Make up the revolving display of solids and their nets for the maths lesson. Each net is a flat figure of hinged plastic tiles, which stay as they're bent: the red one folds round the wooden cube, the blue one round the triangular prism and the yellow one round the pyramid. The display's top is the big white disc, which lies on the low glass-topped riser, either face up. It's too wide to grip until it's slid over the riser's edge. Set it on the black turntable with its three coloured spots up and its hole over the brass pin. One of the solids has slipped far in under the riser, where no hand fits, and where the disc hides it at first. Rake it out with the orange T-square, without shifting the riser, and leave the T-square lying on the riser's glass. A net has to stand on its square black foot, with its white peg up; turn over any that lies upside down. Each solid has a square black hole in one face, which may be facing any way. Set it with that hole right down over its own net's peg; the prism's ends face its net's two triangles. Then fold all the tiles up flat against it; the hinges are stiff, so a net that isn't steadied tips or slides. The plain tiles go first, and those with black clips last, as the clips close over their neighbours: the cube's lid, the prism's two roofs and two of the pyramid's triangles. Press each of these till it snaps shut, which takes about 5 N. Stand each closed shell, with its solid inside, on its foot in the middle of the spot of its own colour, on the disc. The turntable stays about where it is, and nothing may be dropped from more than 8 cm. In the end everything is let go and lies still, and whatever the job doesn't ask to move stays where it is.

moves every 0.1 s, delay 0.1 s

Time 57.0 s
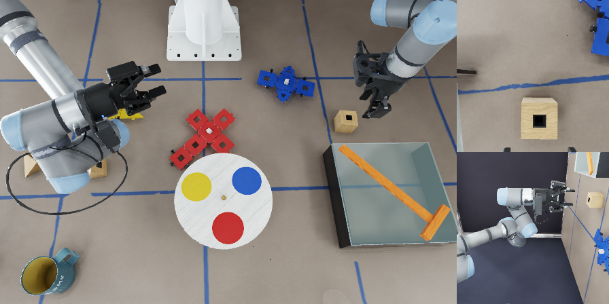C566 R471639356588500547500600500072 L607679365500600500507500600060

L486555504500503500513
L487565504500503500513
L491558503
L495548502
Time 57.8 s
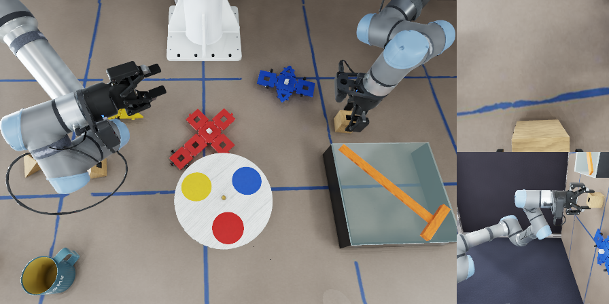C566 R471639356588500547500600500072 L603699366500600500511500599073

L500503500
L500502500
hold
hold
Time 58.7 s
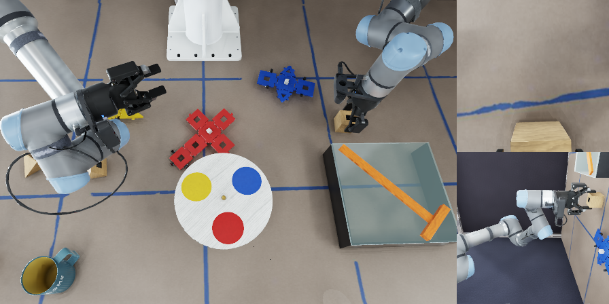C566 R471639356588500547500600500072 L603700367500600500510500599073

hold
L500500500500500500460
L500500500500500500460
L500485500500500500460
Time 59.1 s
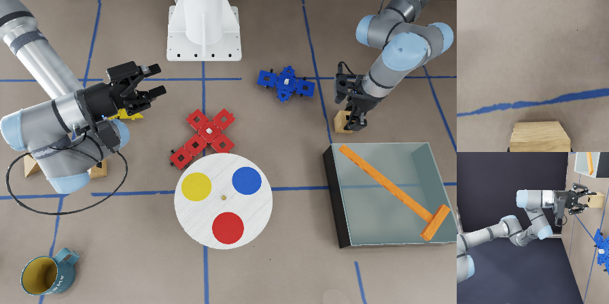C566 R471639356588500547500600500072 L603700367500600500510500599053

L499471500500500500460
L483459500500499506490
L469451500499498513490
L444450499499498523490
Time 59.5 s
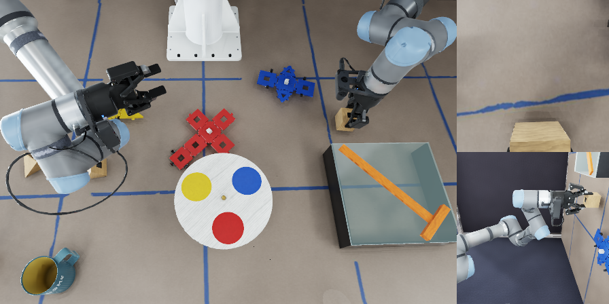C566 R471639356588500547500600500072 L602695366499600500510500599053

L423449499499497531490
L408449498499497537490
L399449498499497540490
L396450498500496542490
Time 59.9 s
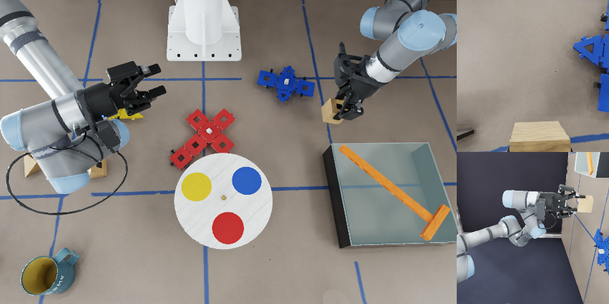C566 R471639356588500547500600500072 L585683366476597498507503600053

L395450499500497542490
L394450500501497543490
L394450501501497543490
L394449501501498543490
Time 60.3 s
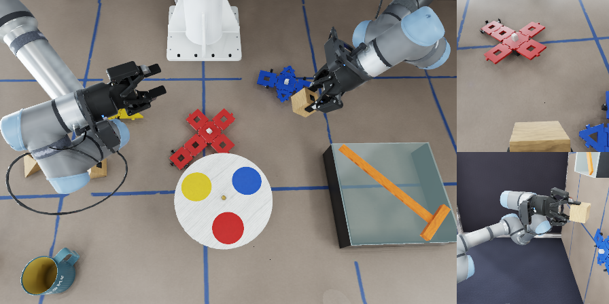C566 R471639356588500547500600500072 L559671365444582496502506600053

L394449501502498543490
L394449500502498544490
L394449500502498544490
L394448500502498544490
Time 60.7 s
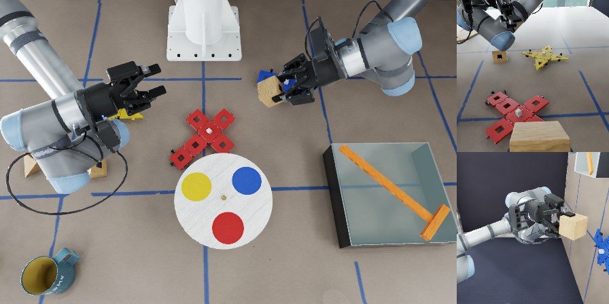C566 R471639356588500547500600500072 L533660365418557495498505600053

L395448500502499544490
L395448500503499544490
L395448500503500544490
L421460500502500533490
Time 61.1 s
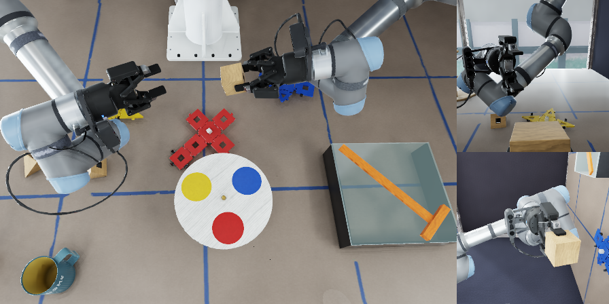C566 R471639356588500547500600500072 L507648364403524495495503600053

L447472501502500523490
L470484501501500513490
L486492501501500507490
L493496500500500503490
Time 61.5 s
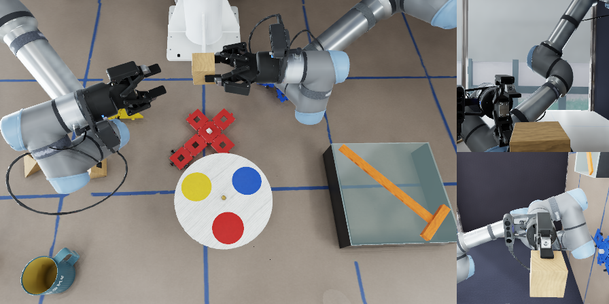C566 R471639356588500547500600500072 L492640364400502495495500600053

L497498500
hold
hold
hold
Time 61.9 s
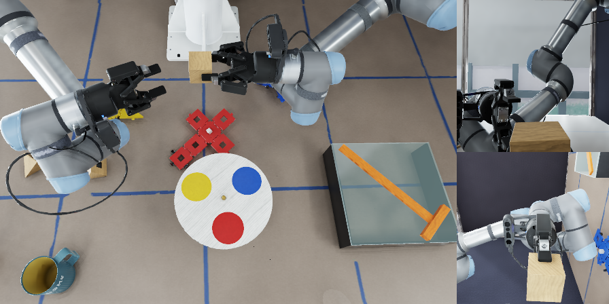C566 R471639356588500547500600500072 L491639364400500495495500600053

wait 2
R518502508
R536503517
R550503525
R558502530
R552501527
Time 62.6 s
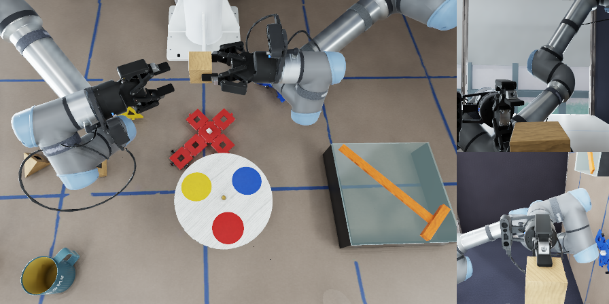C566 R477640358589501547500600500072 L491639364400500495495500600053

R543501523
R529500516
R518500511
R510499507
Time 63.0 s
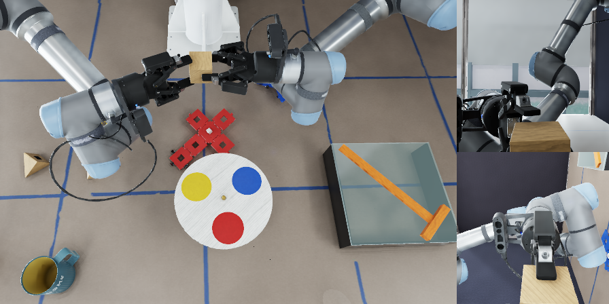C566 R488640364588501547500600500072 L491639364400500495495500600053

R506499504
R504499503
R502500502
R502500501
